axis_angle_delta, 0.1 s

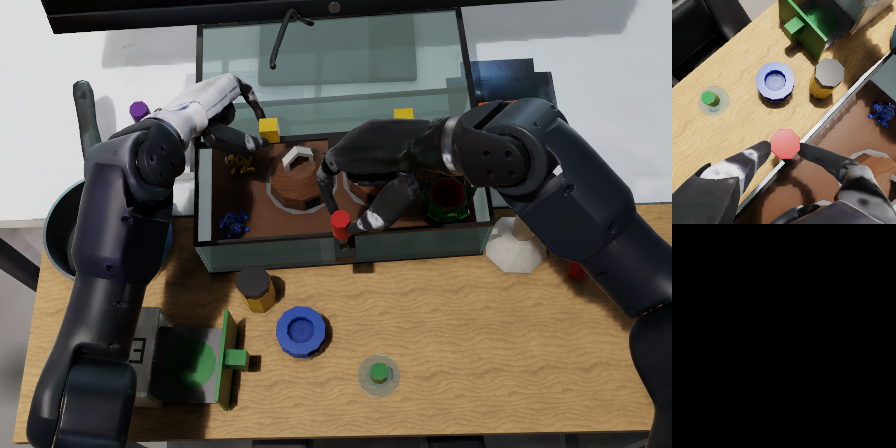R 465 6 166, -37 34 -87, 69 73 -1, 19, tips 15 97 170, 16 134 185, 0 93 117, -19 97 120, -36 103 117. L 611 101 115, 2 -63 -77, 100 5 -1, 21, tips -3 96 163, -2 138 174, 10 97 112, 24 100 112, 41 104 109. Camera 148 -4 874, 40 2 -91, -2 -100 -4

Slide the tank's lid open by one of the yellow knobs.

right rotation: -0.37 -0.90 -0.22 0.1; gripper: 0.0; thumb: 0.0 0.0 0.0; index: 0.0 0.0 0.0; middle: 0.0 0.0 0.0
left position: 3.3 -0.5 0.5; rotation: -0.13 -0.09 0.99 4.6; gripper: 2.0
